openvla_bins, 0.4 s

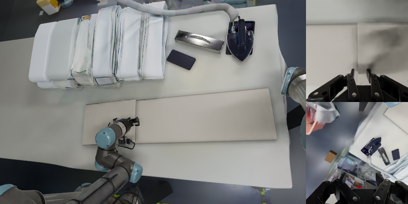R 507 -449 638, 3 -17 99, -83 55 12, 87. L -110 96 1114, 28 -18 94, -95 7 30, 40. Camera 1058, -31 -26 -92

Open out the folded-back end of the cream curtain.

128 128 128 128 128 128 255 128 128 129 127 128 129 0
